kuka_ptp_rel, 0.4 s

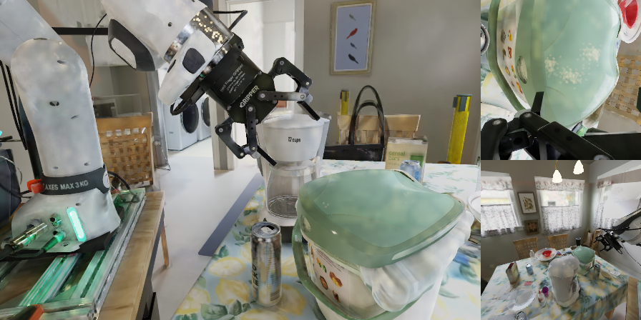R joints 17 -35 -50 -169 32 185 24, 407 -211 327, 70 -1 -72, 72 -2 70, 88. Camera 260 -623 423, 14 95 -27, 99 -16 -4

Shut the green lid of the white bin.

END
